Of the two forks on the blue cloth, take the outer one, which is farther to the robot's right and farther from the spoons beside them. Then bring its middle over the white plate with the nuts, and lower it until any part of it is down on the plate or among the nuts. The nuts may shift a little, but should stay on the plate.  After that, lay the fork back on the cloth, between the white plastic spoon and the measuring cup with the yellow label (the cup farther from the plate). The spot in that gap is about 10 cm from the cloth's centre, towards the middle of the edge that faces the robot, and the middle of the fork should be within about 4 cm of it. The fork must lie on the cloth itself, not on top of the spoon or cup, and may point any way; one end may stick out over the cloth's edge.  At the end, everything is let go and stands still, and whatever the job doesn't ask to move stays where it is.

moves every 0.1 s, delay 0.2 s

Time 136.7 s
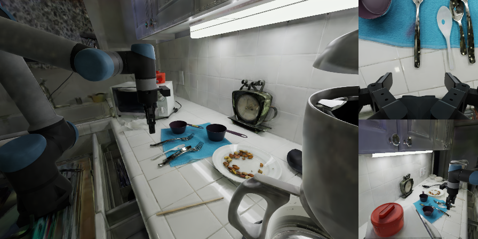C523 R464571389497600499530500405085

R500478500
R500482500
R501487500
R501491500
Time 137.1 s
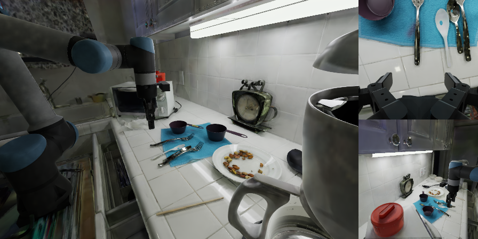C523 R464566389497600499530500405085

R501494500
R500495500
R500496500
R500497500
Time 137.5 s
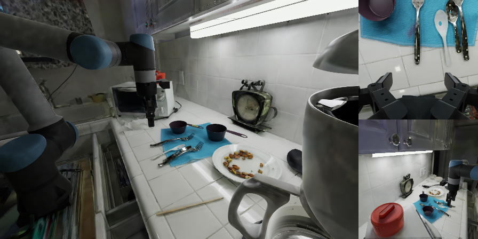C523 R464564389497600499530500405085

R500498500
hold
hold
hold
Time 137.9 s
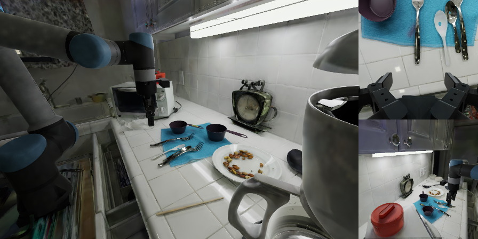C523 R464563389497600499530500405085

hold
hold
hold
hold
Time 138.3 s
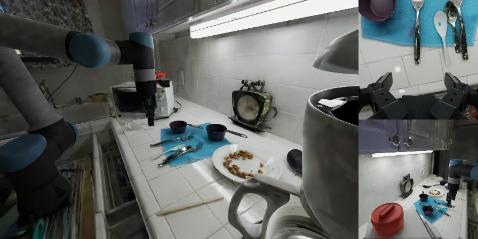C523 R464563389497600499530500405085

hold
hold
hold
hold
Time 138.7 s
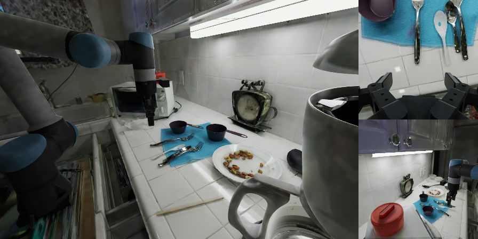C523 R464563389497600499530500405085

hold
hold
hold
hold
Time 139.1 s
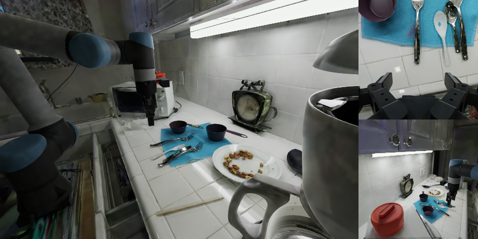C523 R464563389497600499530500405085

done
